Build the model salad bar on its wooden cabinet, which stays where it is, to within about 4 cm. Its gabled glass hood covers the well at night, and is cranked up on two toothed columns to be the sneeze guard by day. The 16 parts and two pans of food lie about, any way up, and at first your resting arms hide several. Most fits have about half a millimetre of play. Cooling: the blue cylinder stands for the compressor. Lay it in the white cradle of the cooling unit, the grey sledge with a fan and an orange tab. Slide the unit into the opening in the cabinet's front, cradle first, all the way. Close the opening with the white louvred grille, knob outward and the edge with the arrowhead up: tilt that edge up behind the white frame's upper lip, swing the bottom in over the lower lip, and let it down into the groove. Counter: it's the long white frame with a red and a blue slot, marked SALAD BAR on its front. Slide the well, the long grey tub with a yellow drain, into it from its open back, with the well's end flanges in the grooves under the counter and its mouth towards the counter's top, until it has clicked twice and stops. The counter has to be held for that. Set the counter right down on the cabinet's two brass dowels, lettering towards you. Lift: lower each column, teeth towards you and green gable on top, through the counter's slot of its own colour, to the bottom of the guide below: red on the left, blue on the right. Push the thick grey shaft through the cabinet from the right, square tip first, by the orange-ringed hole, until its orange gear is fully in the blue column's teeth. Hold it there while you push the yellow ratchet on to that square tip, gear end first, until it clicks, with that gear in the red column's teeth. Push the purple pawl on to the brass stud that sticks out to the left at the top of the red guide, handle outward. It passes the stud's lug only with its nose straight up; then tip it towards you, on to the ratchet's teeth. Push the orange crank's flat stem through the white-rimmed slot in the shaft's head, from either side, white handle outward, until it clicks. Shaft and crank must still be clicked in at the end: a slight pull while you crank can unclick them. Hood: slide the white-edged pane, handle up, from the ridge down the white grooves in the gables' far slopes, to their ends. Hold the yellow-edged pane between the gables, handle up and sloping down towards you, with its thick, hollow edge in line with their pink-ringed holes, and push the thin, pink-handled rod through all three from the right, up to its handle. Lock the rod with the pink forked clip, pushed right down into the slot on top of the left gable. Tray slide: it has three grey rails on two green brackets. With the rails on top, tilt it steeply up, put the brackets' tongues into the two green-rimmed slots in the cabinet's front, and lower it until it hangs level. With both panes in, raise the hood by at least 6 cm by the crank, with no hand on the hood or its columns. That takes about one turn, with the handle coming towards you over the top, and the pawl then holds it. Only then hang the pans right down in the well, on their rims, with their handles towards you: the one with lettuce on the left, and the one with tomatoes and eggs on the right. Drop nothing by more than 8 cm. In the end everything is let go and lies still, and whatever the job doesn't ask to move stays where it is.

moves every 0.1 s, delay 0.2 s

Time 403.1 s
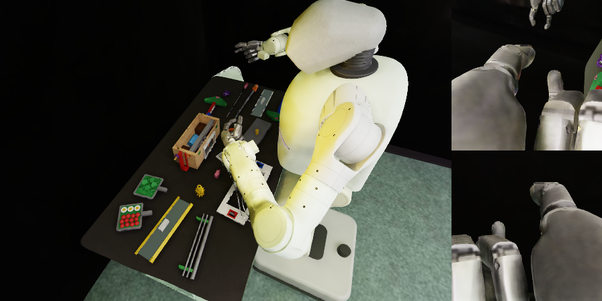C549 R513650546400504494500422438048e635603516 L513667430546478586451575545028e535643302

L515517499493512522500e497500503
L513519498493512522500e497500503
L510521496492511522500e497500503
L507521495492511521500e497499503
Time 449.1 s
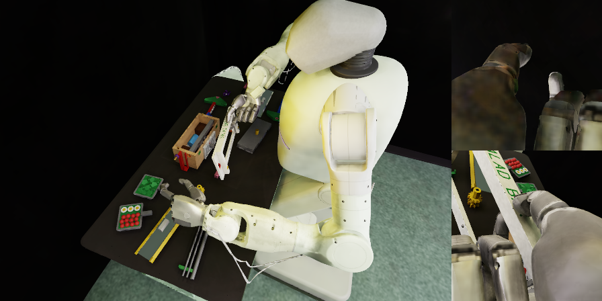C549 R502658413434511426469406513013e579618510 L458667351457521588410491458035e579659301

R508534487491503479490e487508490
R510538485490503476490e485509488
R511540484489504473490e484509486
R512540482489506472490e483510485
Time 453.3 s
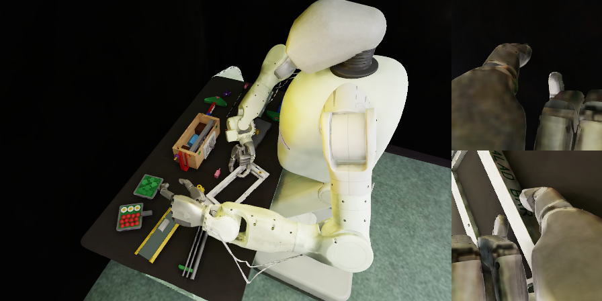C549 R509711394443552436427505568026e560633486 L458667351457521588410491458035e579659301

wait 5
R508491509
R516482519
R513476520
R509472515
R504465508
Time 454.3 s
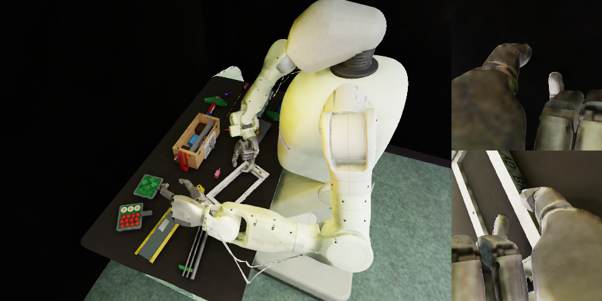C549 R513706399444552436427505568027e562629492 L458667351457521588410491458035e579659301

R500460502
R499458500
R500458501
R499476501e499479504
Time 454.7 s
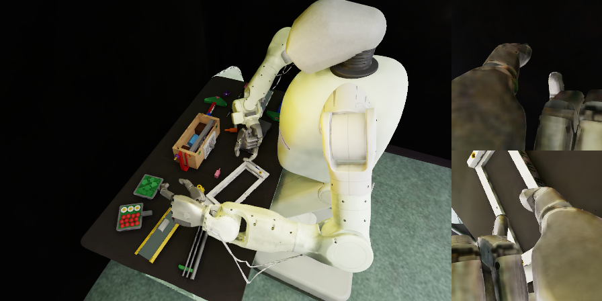C549 R515690401444552436427505568027e565621499 L458667351457521588410491458035e579659301

R499495501e497490500
hold
hold
hold
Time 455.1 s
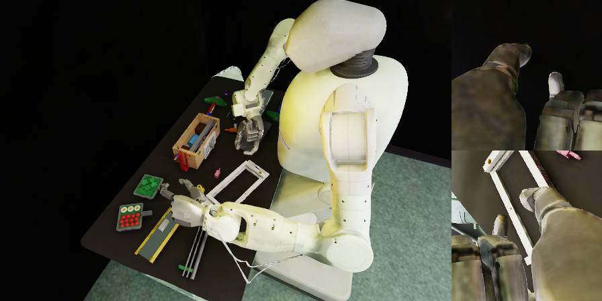C549 R515682402444552436427505568027e566614501 L458667351457521588410491458035e579659301

R496498503499502500500e503502502
R486495514497506502500e511507508
R473492531495513504500e523512515
R464491551494519505500e535515520
R461493575495524506500e545515522
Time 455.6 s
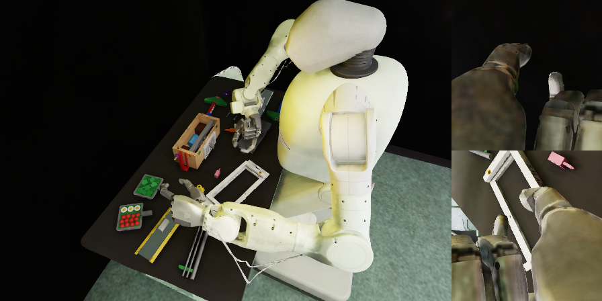C549 R510680406438549438432506573027e570616504 L458667351457521588410491458035e579659301

R464496599497527506500e554512523
R474498620501530507500e561507521
R490498636505530507500e565499517
R507497645509529506500e564491513
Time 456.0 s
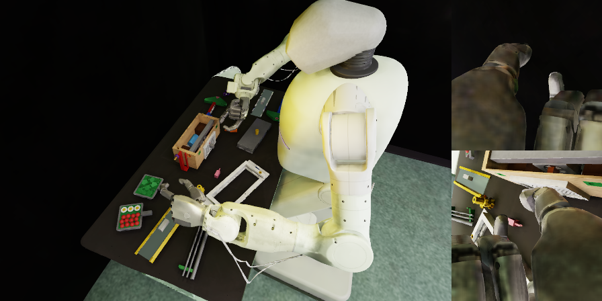C549 R495677442415538463462505592027e589621512 L458667351457521588410491458035e579659301

R523492643513527504500e560483508
R533485633516524503500e554477504
R538478615516520502500e544474501
R537475592515515501500e534474499
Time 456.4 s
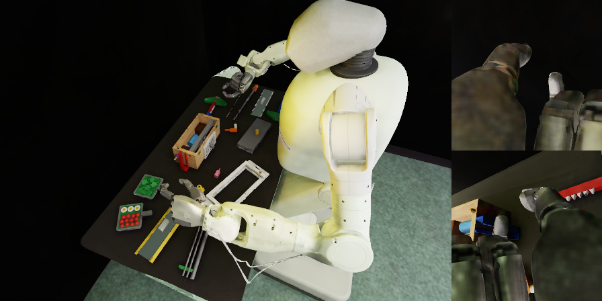C549 R499674502406532506502488599027e614617517 L458667351457521588410491458035e579659301

R529478565512510501500e524479498
R518486537507506500500e513488498
R507495513503502500500e505496499
R501500502
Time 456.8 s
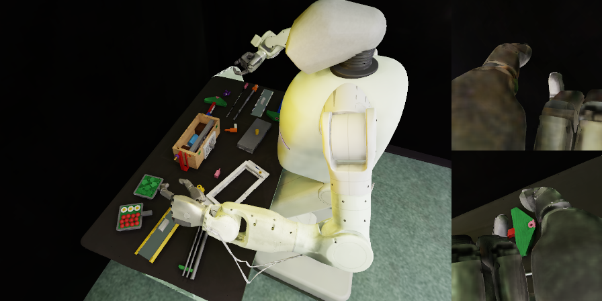C549 R512664536408527530522470593027e628608517 L458667351457521588410491458035e579659301

hold
hold
hold
L500500504500501499500e498500500
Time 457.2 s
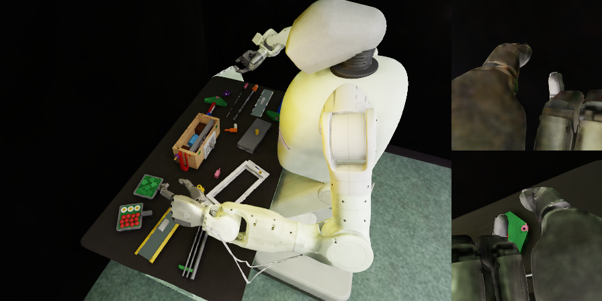C549 R513664538409526532523468592027e629607517 L458667351457521588410491458035e579659301

L501502515500504499500e496502502
L503505529500507499500e492505505
L506507543500510499500e488507508
L510507557499513499500e484508511
L514505568498516499500e481509514
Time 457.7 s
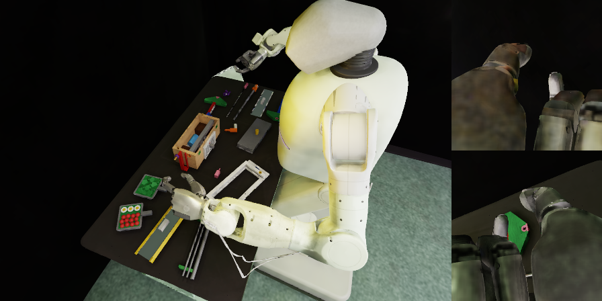C549 R513664538409526532523468592027e629607517 L459669360464522591407492465035e576660303

L520504576498519499500e477509516
L527502582497521500500e474508518
L534501585495523502500e471507520
L541500586494525504500e468505521
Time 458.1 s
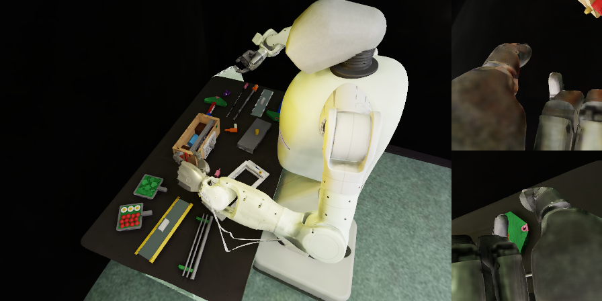C549 R513664538409526532523468592027e629607517 L466671390489525596401493490035e567664309

L548499583492526505500e466502522
L555500577490527507500e466500523
L559504569488527509500e466497523
L561508559487526510500e466494523
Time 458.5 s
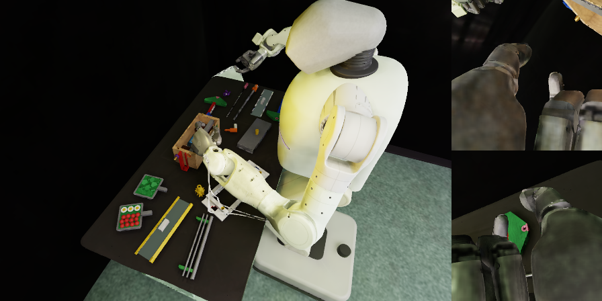C549 R513664538409526532523468592027e629607517 L485671427523537590405488529035e554665318

L560512547486525512500e467491522
L557517536485524514500e468488521
L551521525484522515500e470486520
L544524515484520516500e473485519
